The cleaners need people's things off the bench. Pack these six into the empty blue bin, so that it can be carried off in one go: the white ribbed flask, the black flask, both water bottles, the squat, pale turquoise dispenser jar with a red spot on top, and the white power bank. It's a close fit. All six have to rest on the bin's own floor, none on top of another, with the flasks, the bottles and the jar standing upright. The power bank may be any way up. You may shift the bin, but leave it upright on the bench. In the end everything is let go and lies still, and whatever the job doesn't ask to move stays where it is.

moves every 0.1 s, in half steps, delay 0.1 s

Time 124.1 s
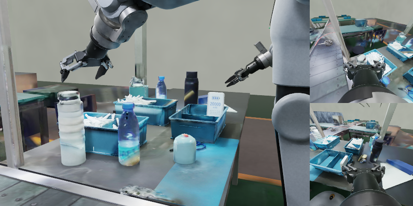C511 R581545588421559517519498598102e713504520 L447522447453565560576495565101e554456351

L496506491
L499508492
L500506496
L503506497
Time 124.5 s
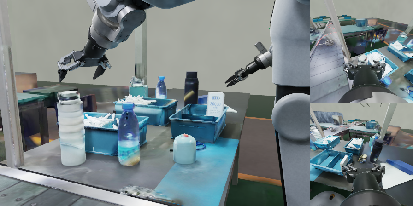C511 R581545588421559517519498598102e713504520 L446522446453565559576495565101e554455351

L503508497
L503508497
L503508497
L503508497
L503508497
L503506497
L501504497
hold
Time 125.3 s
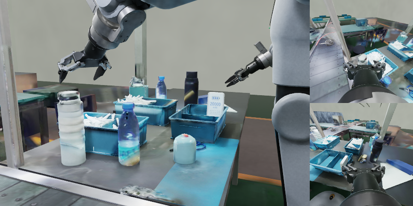C511 R581545588421559517519498598102e713504520 L446522446453566559576495565101e553455351

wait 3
L490512508499498498495
L479524519499498498495
L474534526498500501488
L470540523498500501490
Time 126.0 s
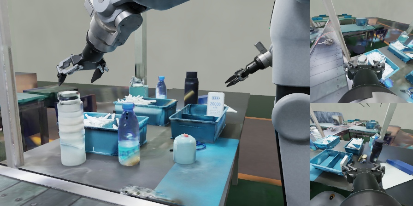C511 R581545588421559517519498598102e713504520 L443526450453566559575495566095e548450355

L470538523500500500494
L470534523
L476528516
L483522511
